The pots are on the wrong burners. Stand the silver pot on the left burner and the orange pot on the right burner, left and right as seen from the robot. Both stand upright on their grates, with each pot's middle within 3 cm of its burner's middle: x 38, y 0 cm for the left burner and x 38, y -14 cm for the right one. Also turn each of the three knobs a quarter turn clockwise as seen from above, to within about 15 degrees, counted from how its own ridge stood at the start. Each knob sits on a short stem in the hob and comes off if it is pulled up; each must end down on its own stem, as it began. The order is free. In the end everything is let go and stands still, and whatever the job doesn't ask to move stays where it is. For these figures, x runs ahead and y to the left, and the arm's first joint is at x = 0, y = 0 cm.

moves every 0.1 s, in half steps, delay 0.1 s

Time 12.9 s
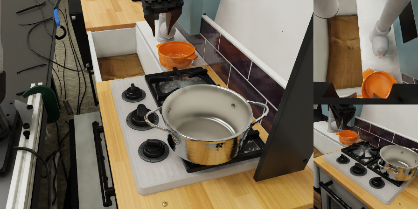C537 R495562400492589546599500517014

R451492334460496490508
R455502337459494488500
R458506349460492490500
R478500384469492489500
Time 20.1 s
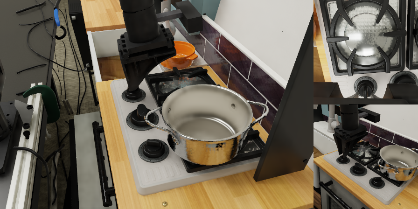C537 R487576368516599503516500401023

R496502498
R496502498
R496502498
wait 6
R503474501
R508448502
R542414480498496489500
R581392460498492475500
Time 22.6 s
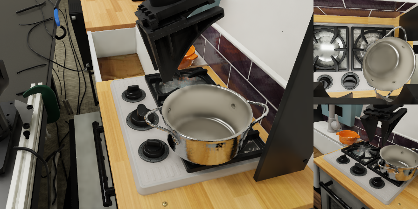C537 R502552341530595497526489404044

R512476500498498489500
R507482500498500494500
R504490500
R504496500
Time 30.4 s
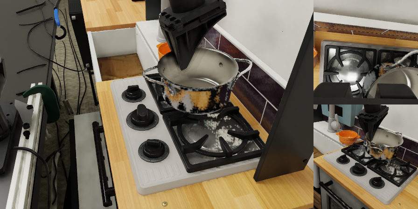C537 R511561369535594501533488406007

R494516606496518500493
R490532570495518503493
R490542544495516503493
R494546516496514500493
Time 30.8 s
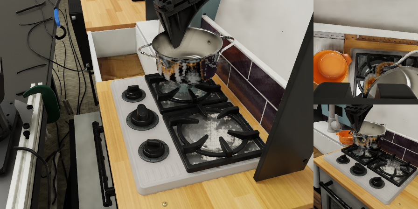C537 R508561384535594500531489406007

R499550503494512502493
R500554496492508505493
R501554497491506508493
R501548497493506507493
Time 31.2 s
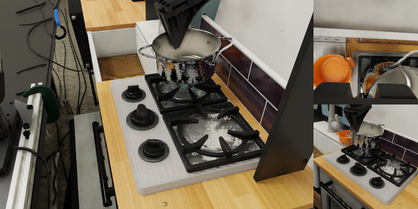C537 R510563386538593500528489405007

R498544497493504507493
R495536496494504506493
R495534496494504506493
R494534494494504506533
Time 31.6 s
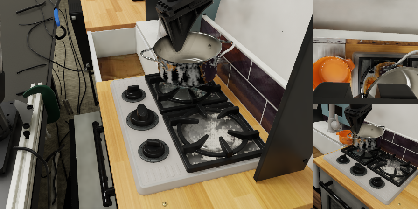C537 R510564386537593500528489405007

R494534494494504506533
R492532495494504506527
R491530496495502508506
R493520500496502505500
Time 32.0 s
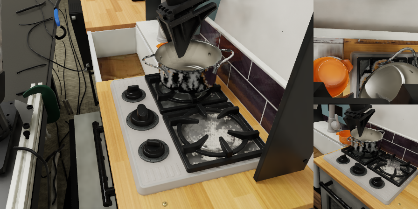C537 R510568385535593497526486404040

R497508502
hold
hold
hold
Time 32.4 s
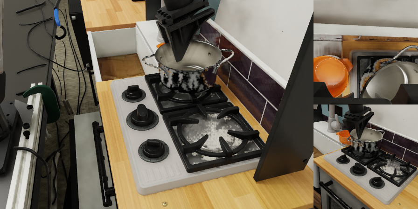C537 R510569385535594496526486404040

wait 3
R510470505
R524442511
R530396517504490495500
R532362520508482490500
R511390521510446486506
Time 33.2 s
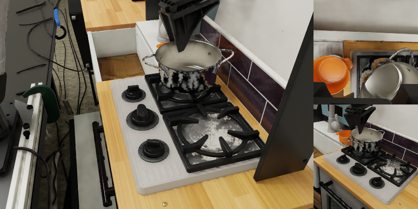C537 R511557386532595494528485405040

R500434526515414486506
R474478522512390492500
R460488519512376492500
R462488522516370492500
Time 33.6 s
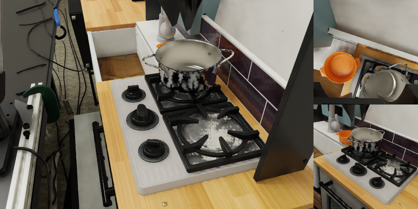C537 R509553389534593515565488425046

R466488524518368491500
R474490526522368490500
R481492526525368491500
R483490525525376494500
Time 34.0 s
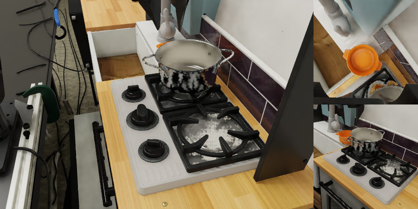C537 R502555391515591538597494476046

R489492531526382493500
R511490536527404490500
R523486535526424488500
R525478524520452487500
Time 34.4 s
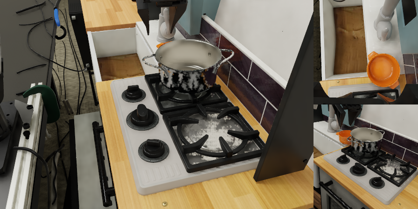C537 R498558393488588546597500526046

R524476515517472486500
R519476507512486490500
R515478502509494492500
R514478500508498495500
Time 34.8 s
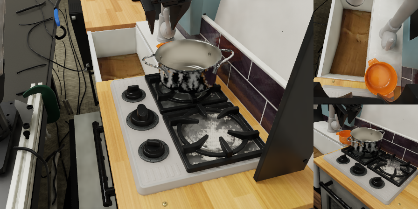C537 R499557395485586548593496536046

R513480499507498496500
R512484500505500497500
R506492501
hold
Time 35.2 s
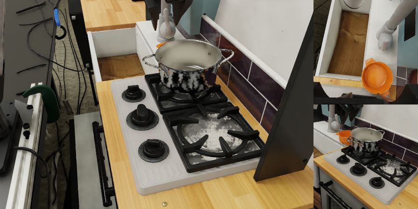C537 R501555395487585551593493537046

hold
hold
R491528501
R481556503
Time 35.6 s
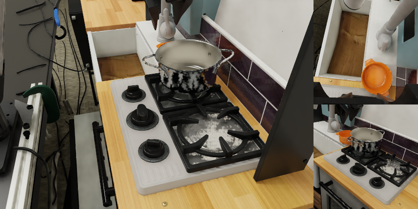C537 R502555395487585552593491537046

R471590507
R459598510
R466578514
R466562517
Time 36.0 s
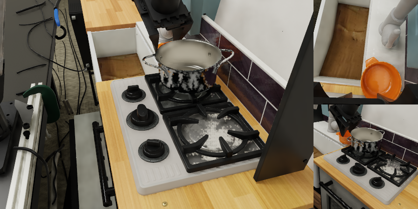C537 R500572396487585552593492536046

R475542516
R480536513
R487528513
R493528514
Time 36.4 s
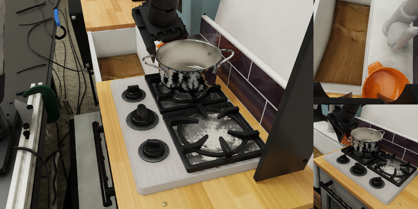C537 R500577399489584553593490536046

R490526511496500505500
R491520508
R491510508
R493506507
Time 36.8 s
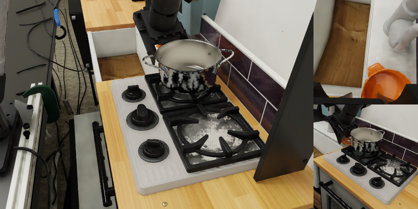C537 R500579399487584552593492536046

R491506508
R491506508
R490506504
R493506500
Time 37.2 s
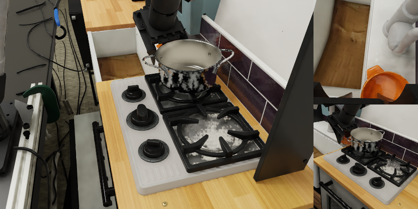C537 R500579400487584552593492536046

R495506496
R495506496
R495506496
R496502498
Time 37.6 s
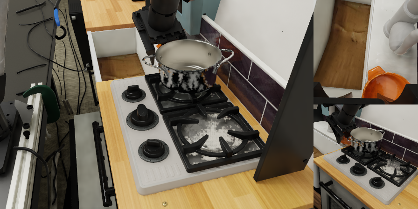C537 R499580400487585551593493536046

hold
hold
hold
R500498500500500500460
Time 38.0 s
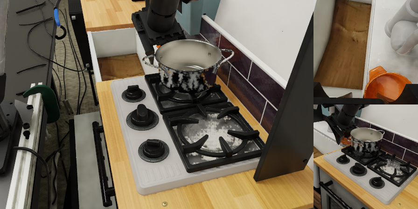C537 R499580400487585551593493536046

R500498500500500500460
R500498500500500500469
R500498500500500500491
hold
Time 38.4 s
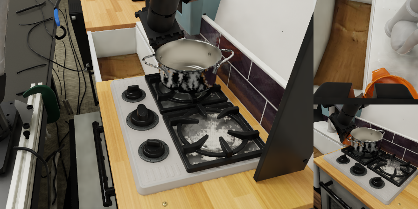C537 R499580400487585551593493536004

hold
hold
R508474505
R515450509
R524410515
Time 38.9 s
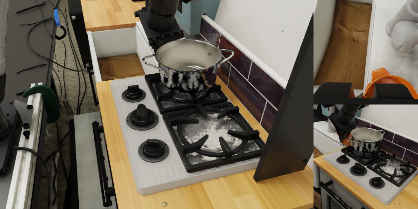C537 R497578399484585549593497536004

R535384521505500492496
R528380518505500492496
R523388514505500492496
R508414505503500493496
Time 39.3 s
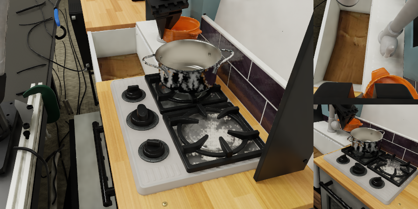C537 R500559401485585550593495536004

R495436496
R493464493
R501468497504500495496
R508468502506500491496
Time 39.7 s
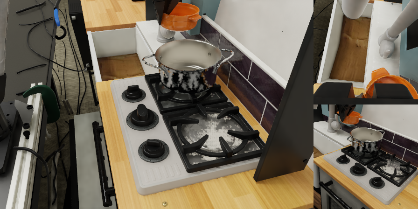C537 R498555400484585549593497536004

R508468502506500491496
R508468502506500491496
R508468502506500491496
R506470501505500492496
R503478501503500493496
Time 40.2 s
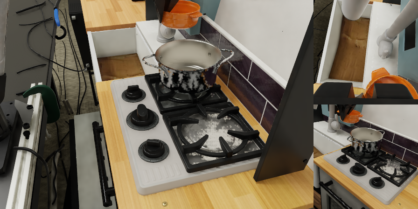C537 R499553400486585550593494536004

R501488502
hold
hold
hold
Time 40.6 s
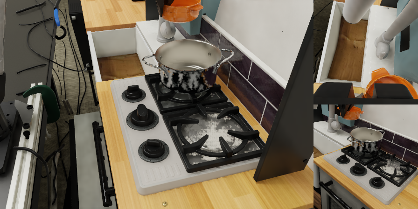C537 R499551400487585551593492536004

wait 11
R510484496500502500496
R517466494500506500496
R521474451500520500496
R521496406499534503496
R516512366497546507496
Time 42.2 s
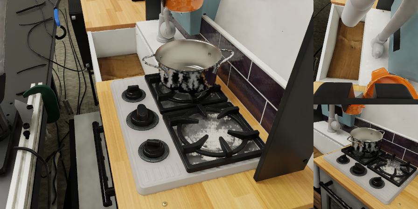C537 R502546396492585552595491530004

R512508355498550504496
R509504361501548502496
R508506364501548502496
R509512366499548503496
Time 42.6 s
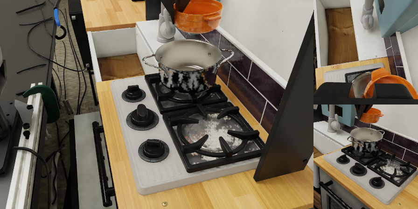C537 R506546372507585553600491502004

R509514369500548504496
R507520370500546504496
R504524369500546504496
R491560404500536504496
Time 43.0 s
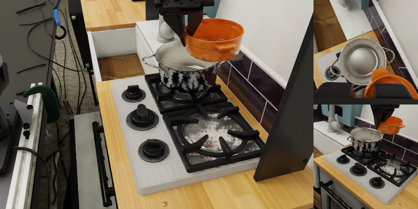C537 R510547350520585549597491476004

R481596436500526504496
R469610474501514509496
R469604492502508511496
R479576497502504506496
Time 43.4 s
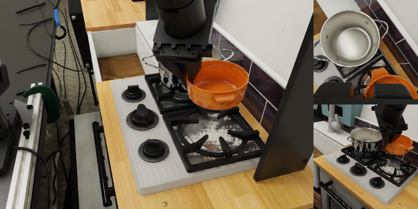C537 R511561343525585547594490467004

R483558496502504506496
R488544496502504506496
R488542496502504506496
R492540495503504508496
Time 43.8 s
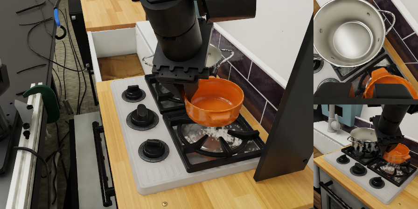C537 R511567343527584546594488467004

R495542496501504509496
R495538496502504511496
R491534496502504511496
R489528498501504509496
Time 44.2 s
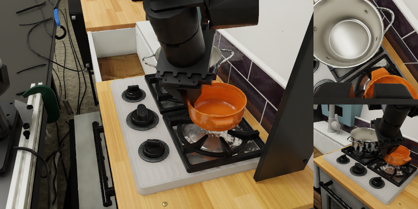C537 R512570343526584547594489467004

R489524498503502508496
R489522498503502508539
R489522498502502506539
R489520498502502506531
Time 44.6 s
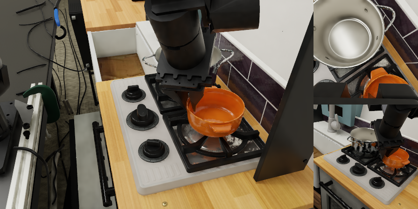C537 R512570343526585547594490466033

R489518498502502506509
R492514498
R494508499
R496504500
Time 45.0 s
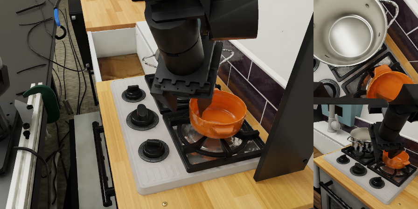C537 R511572342524585547594492466043

R498500501
hold
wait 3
R514470500
R526444500
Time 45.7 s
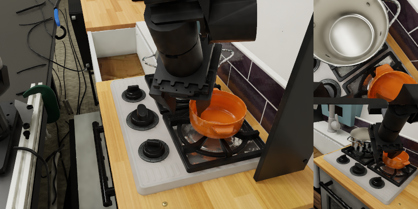C537 R510573342523585547594494465043

R534394497
R538358497498500489500
R486400504485474495491
R435458510473448506491
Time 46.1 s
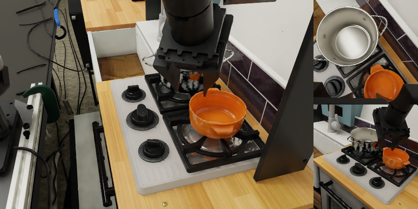C537 R512556342521586547594496466034

R393520511461430513500
R385538514456418505500
R417534508461428499500
R452522500466440495500
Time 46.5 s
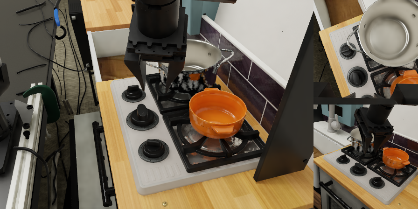C537 R492563345495593535600505498034

R488506493476460492500
R500496496485474491500
R505486497492484491500
R506484501495488492500
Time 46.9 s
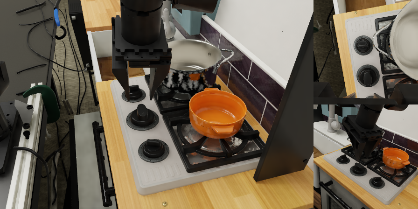C537 R490566343491596527599506511034

R505484504496490490500
R505484504496492490500
R502486503497494492500
R501492502
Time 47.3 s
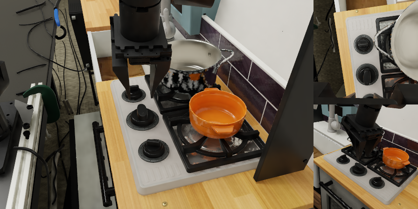C537 R490564343493597525599503515034

hold
hold
hold
R491522508501502502500
R483544514501506502500
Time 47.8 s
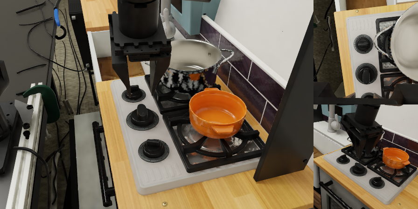C537 R491565344495597525599501516034

R482552516502508503500
R484546515500510504500
R493532512501510502500
R495524510502510503500
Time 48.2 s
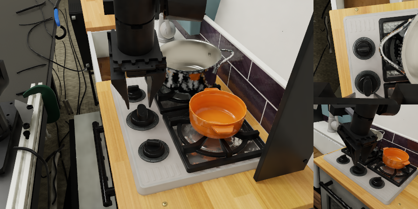C537 R489573346495597524599501515034

R503516505502510503500
R510514505502508503500
R508512505500506504500
R503512505502506506500
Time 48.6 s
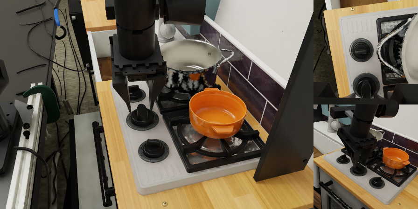C537 R490574347497597524599500513034

R502510503502506506500
R504510502500506504500
R504510502500504504500
R502510503502504506500
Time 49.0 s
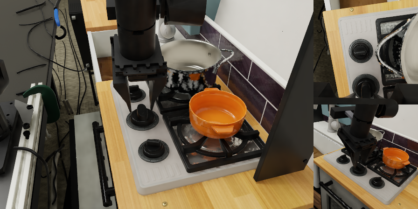C537 R490575347496597524599501512034

R501506502
R504500502
R506496501
R506494501
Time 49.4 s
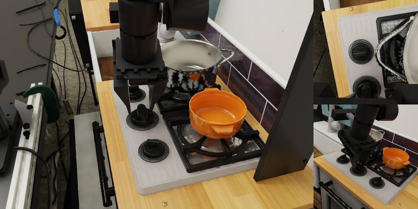C537 R490576347494597524599503511034

R506496501
R503496501
hold
hold
